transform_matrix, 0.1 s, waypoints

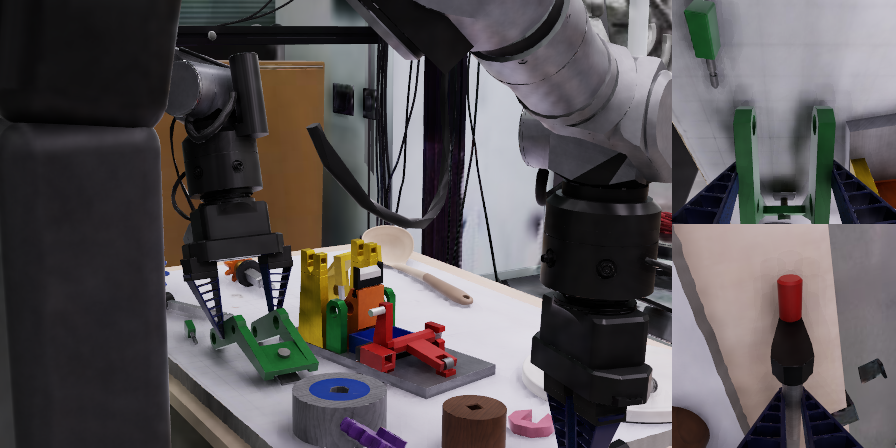R 272 -347 14, 3 0 -100, -16 -99 -1, 14. L 169 103 31, 1 -27 -96, 100 2 1, 65. Camera -261 -909 385, 47 86 -21, 88 -48 0
right matrix: 0.987 -0.158 0.029 0.272 -0.158 -0.987 0.003 -0.347 0.028 -0.007 -1.000 0.014; gripper: 0.014
left matrix: -0.019 1.000 0.011 0.169 0.963 0.021 -0.268 0.103 -0.268 0.006 -0.963 0.031; gripper: 0.065

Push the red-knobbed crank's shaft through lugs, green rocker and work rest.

right matrix: 0.985 -0.169 0.027 0.271 -0.169 -0.986 -0.011 -0.348 0.028 0.007 -1.000 0.021; gripper: 0.000
left matrix: -0.023 1.000 0.010 0.169 0.966 0.025 -0.259 0.104 -0.259 0.004 -0.966 0.031; gripper: 0.081
